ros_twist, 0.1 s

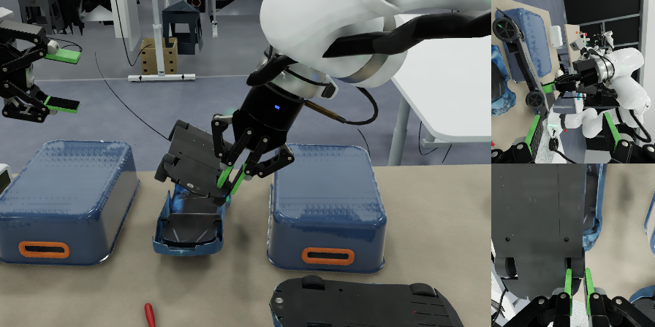R 524 33 173, -6 46 -89, -10 -89 -45, 17. L 576 249 310, 0 -98 -21, -13 -21 97, 76. Camera -85 34 571, 86 -3 -52, -4 -100 0

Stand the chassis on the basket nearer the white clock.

right_twist: {linear: {x: -0.025, y: -0.037, z: 0.053}, angular: {x: 0.72, y: -0.09, z: -0.01}}
right_gripper: {position: 0.000}
left_twist: {linear: {x: 0.001, y: -0.003, z: -0.009}, angular: {x: -0.34, y: 0.20, z: -0.01}}
left_gripper: {position: 0.076}
